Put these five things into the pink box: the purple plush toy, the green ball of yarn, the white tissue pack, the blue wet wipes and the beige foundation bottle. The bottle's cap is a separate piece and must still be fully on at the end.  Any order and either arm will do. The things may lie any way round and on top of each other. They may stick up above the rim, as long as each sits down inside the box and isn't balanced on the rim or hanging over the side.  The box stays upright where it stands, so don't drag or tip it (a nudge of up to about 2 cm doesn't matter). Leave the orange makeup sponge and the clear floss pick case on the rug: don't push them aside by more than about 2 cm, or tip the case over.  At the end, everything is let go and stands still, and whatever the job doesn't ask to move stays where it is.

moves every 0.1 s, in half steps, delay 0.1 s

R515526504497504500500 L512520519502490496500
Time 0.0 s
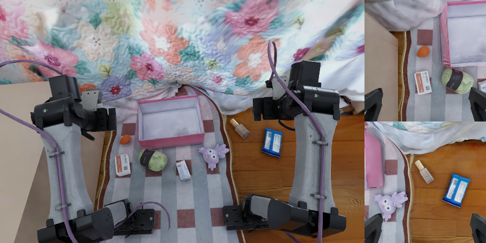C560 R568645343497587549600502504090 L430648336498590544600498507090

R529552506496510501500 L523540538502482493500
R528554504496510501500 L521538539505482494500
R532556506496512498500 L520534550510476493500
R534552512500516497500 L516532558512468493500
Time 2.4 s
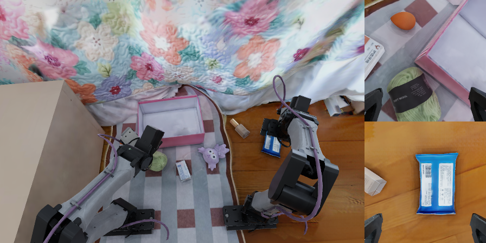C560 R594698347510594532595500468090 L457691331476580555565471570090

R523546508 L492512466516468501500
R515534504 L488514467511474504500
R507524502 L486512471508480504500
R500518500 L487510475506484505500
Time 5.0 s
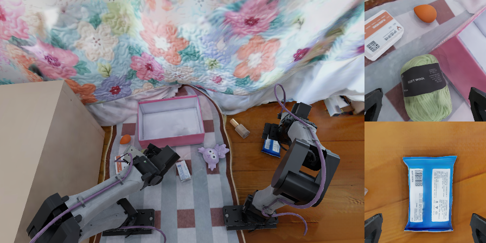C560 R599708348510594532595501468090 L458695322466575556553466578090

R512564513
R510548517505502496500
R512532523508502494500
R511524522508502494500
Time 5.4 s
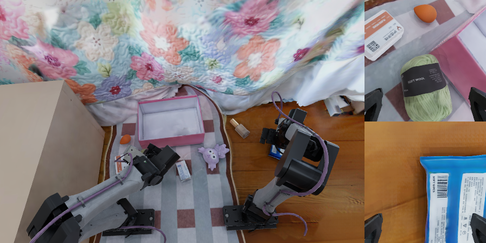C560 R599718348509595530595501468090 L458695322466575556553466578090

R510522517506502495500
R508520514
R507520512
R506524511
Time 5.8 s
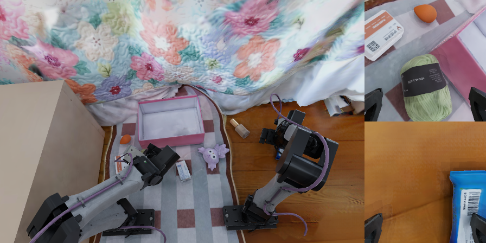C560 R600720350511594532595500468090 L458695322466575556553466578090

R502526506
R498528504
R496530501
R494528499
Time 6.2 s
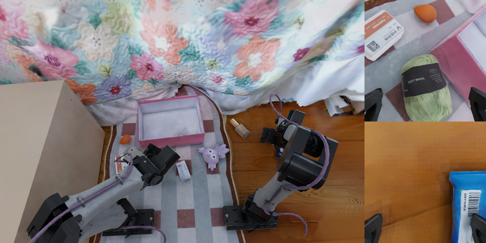C560 R602721351513593534595499467090 L458695322466575556553466578090

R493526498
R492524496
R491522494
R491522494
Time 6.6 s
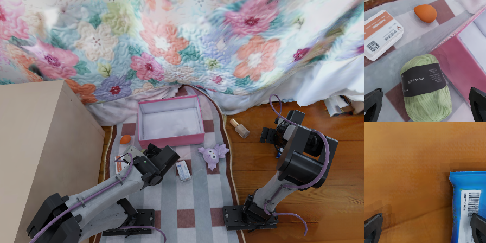C560 R602721352513593534595499467090 L458695322466575556553466578090

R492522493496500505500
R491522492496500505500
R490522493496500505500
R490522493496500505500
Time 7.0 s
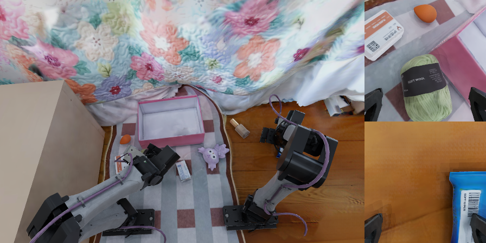C560 R602721352513593535595499467090 L458695322466575556553466578090

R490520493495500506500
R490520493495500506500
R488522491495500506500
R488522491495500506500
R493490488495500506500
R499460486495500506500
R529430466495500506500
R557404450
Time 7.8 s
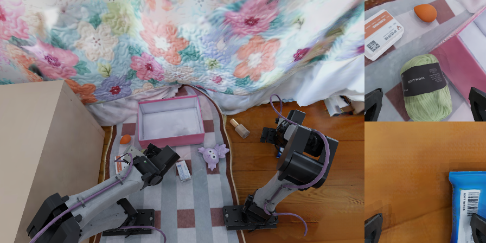C560 R603720350511594532594501467090 L458696322466575556553466578090

R564412455
R546434471
R521462482500492500500
R509474488500492500500
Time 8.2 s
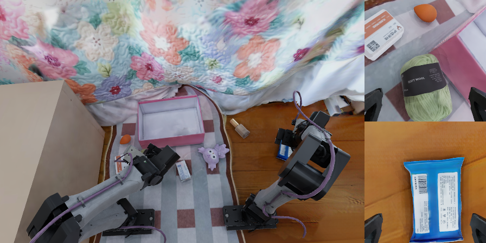C560 R612711342511595531593501464090 L458696322466575556553466578090

R515470496503494498500
R522468499505496496500
R524466502506496495500
R522466503506498495500
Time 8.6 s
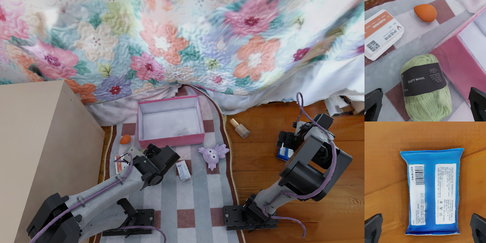C560 R614711340509595530594502465090 L458696322466575556553466578090

R522468503506498495500
R518468507506498495500
R513470510506496495500
R508472511506496495500
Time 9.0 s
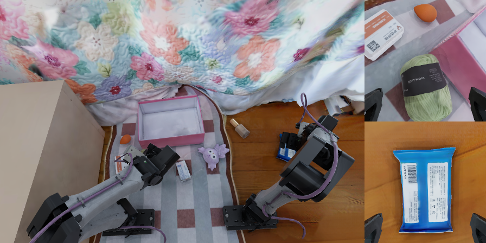C560 R615711339509595530594502465090 L458696322466575556553466578090

R508472511506498495500
R508472511505498496500
R508472511505498496500
R508474511504498495500
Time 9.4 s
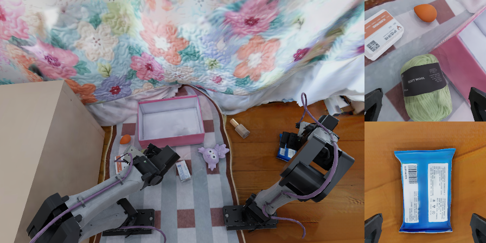C560 R616709340509595531594502466090 L458696322466575556553466578090

R505482506
R501488502
R500494500
hold
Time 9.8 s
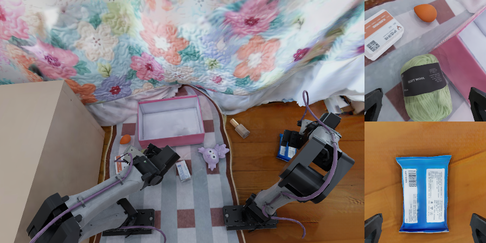C560 R616707340511594532594501467090 L458696322466575556553466578090

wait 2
R502526506
R503548510
R502564513
R496580508
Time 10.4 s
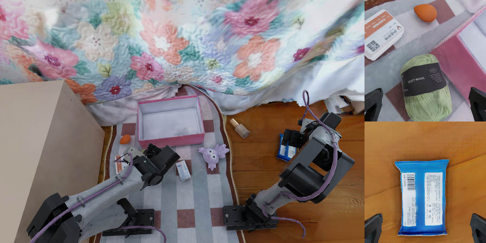C560 R618709342512593534594500467090 L458696322466575556553466578090

R491576504497502502500
R492558503
R497548502
R498546501
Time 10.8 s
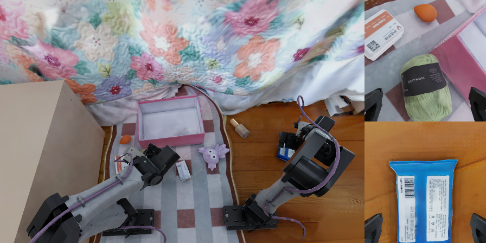C560 R618715343512593534594500467090 L458696322466575556553466578090

R494550499
R491552494495502504500
R489550496495502504500
R489550496495502504500
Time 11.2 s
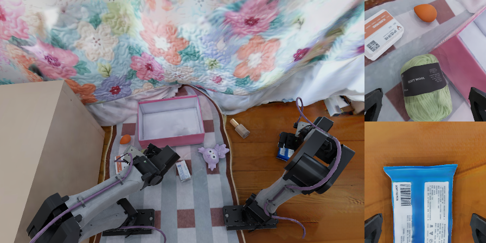C560 R618718344513593535594499467090 L458696322466575556553466578090

R489548496495502504500
R488542491494502505500
R487536490494502505500
R487534490495502504500
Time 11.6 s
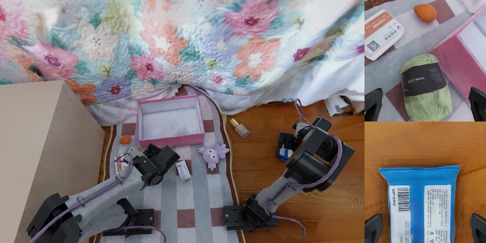C560 R619720344513593535595499467090 L458696322466575556553466578090

R487532490495502504500
R487534490494502505500
R487528490494502505500
R490522490495502504500
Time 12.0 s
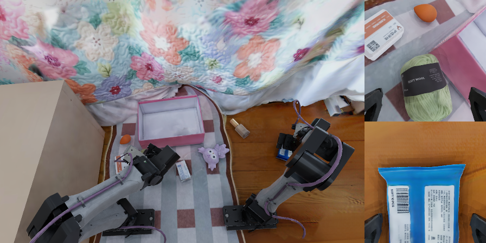C560 R618722345512593535594500467090 L458696322466575556553466578090

R492516489495502504500
R496510491
R499504496
hold
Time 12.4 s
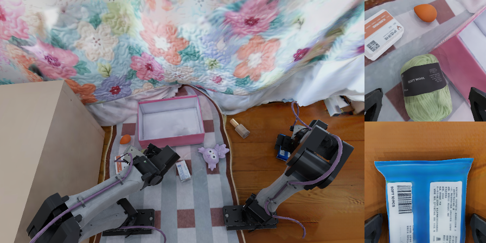C560 R617724344512594533594500466090 L458696322466575556553466578090

hold
R499500498498500501460
R499500498498500501460
R500500497498500501460
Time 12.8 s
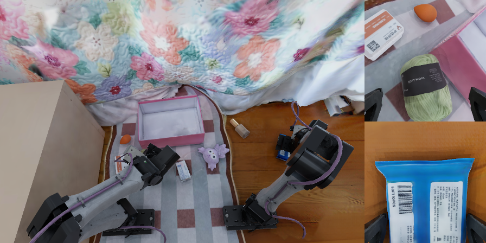C560 R617724344511594534594500466080 L458696322466575556553466578090

R500500497498500501460
R499500498498500501460
R487472500
R475444503
R474438505
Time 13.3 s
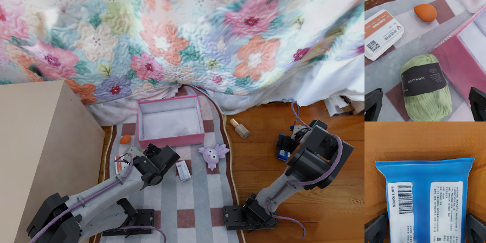C560 R616724343511594531594500466080 L458696322466575556553466578090

R465420513503496498490
R465406523508494494490
R459396528511492494490
R470410527512494493490
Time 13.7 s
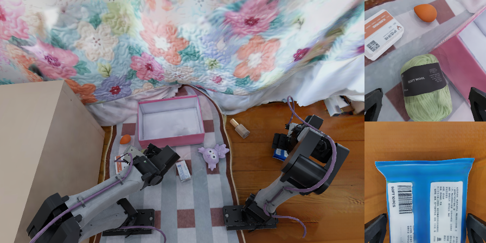C560 R607715343508596529595501470080 L458696322466575556553466578090

R462418526511494494490
R452426526509492496490
R437420529509490496490
R454424529511492494490
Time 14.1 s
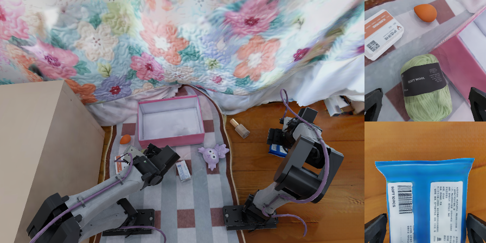C560 R598708345506596529597502476080 L458696322466575556553466578090

R453428530512494493490
R447434529511494494490
R432434533512490496490
R447436532512492496490
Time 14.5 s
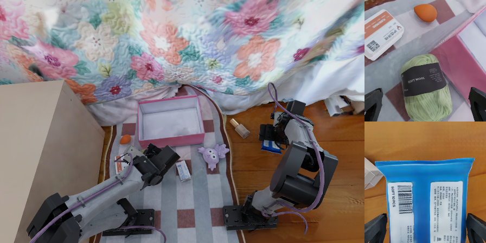C560 R588703347504596528598501483080 L458696322466575556553466578090

R448438534515494496490
R442442533515494496490
R427442536515492496490
R442444533515494496490
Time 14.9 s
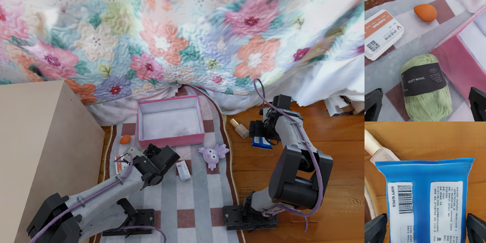C560 R576700350502596528599501490080 L458696322466575556553466578090

R445444536515496496490
R442444536516496498490
R426444538516492498490
R441450534516494498490
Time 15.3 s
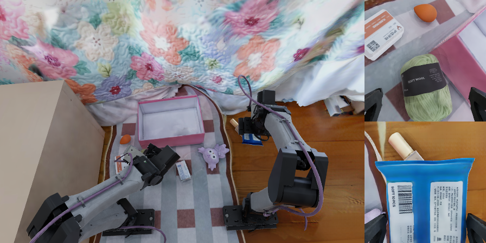C560 R565697353500596529600501496080 L458696322466575556553466578090

R441454534514496499490
R436456535513496500490
R423456540513494500490
R436462535513496500490
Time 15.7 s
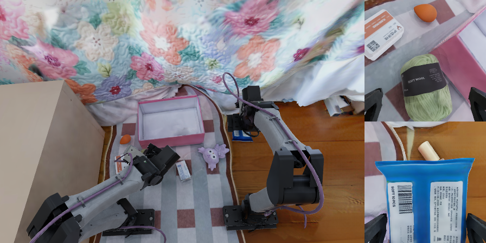C560 R554694356499595530600501502080 L458696322466575556553466578090

R439462532510498500490
R437462532510498500490
R421458538510494500490
R437462532511496502490
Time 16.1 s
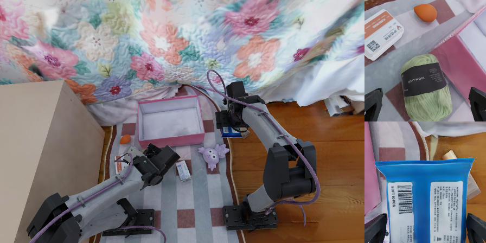C560 R542692359498595530600500507080 L458696322466575556553466578090

R437462529511500502490
R434462529511504502490
R419460535511504502490
R432462533511504502490
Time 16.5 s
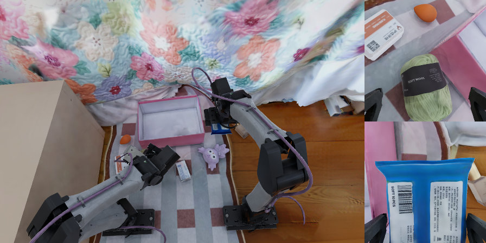C560 R530690362497595530599500510080 L458696322466575556553466578090

R435464530510506503490
R434466529510508503490
R419466532510506503490
R433470527510506503490
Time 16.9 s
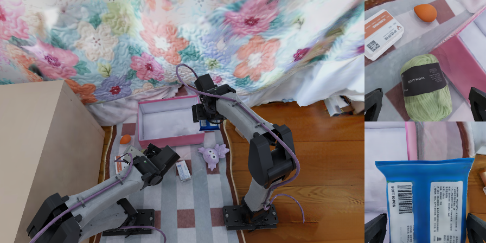C560 R519688365497595530600500510080 L458696322466575556553466578090

R435476526510506503490
R436482528508508501490
R419486532511506502490
R433486527510504503490
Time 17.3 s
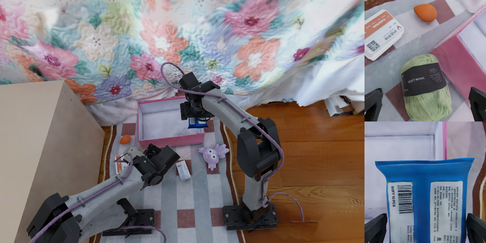C560 R507689368498595530600499509080 L458696322466575556553466578090

R451488521510506503490
R468486521510506503490
R465498526512506503490
R453512527511504504490
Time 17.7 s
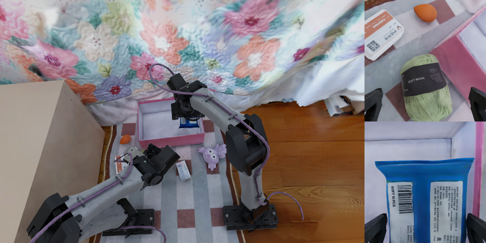C560 R501692369499595530600498508080 L458696322466575556553466578090

R452530526511502504490 L502504499
R457536529512502506490 L502508499
R473538530515502506490 L504530505501496502500
R483544528515502506490 L504552509501492502500
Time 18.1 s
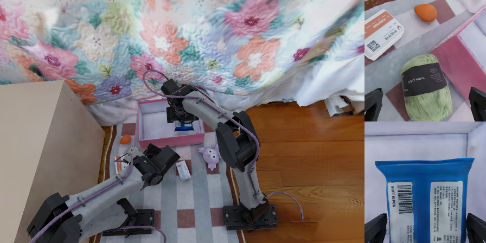C560 R496701370500596529600498508080 L458696322466576556553466578090

R489552523514502505490 L503568518501492502500
R489552523514502505490 L503560528505496496500
R489540526515502506490 L505546534508498494500
R487528527515502506490 L508536534510500493500
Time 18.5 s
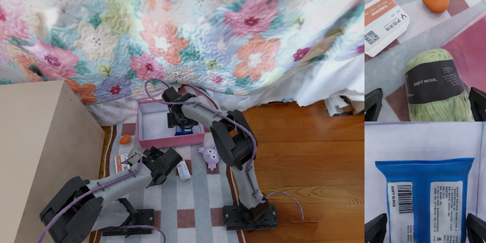C560 R497712369501596528600497508080 L458707323462576553551470581090

R487516527516502508490 L509532528506502495500
R487510527515502506490 L507528522505502496500
R491508524512502506490 L506522518
R492504523512502506490 L505518514
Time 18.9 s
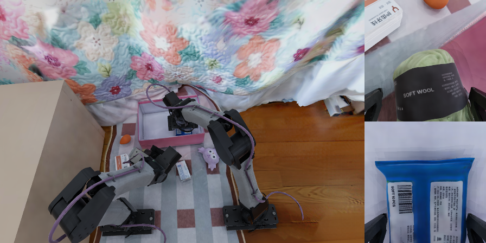C560 R496717370499595530600498508080 L458711326463575554550468580090

R494504519511502504490 L504518512
R496504518511502504490 L500520510
R495504521511502504490 L499522508
R495504521510502503490 L498520507
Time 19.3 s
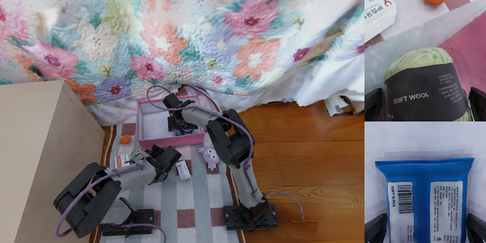C560 R496719370499595531600499508080 L459714328463575555550467580090

R494500519510502503490 L501514504
R494494519510502503490 L501508504
R494488519511502504490 L501506502
R496486518510502503490 L499506498
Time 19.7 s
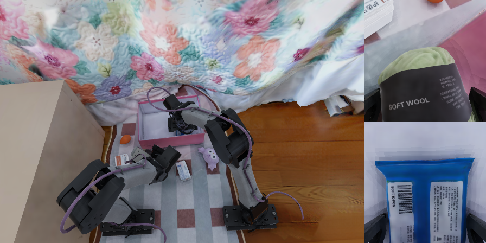C560 R496721370499595531600499508080 L459715329464575555550466579090

R496488518510502503490 L499506498
R498486517510502503490 L499506498
R496488515508502504490 L497506500
R498490511505502504490 L496504498
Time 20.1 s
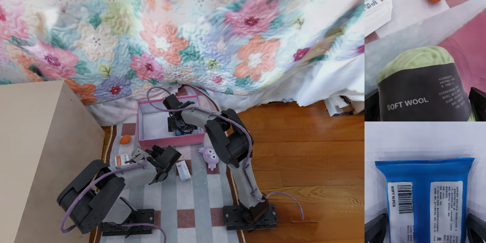C560 R496721371499595533600499508080 L459715329464575555551466579090

R499490508
R498490504
R500490503
R498492501
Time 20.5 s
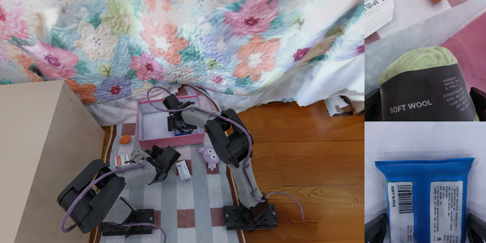C560 R495720372498594534600500507080 L459716329464575555551467579090

R500492503
R498492501
R498492501
R498492501
R498492501
R498492501
R498492501
R498494501
R498496501
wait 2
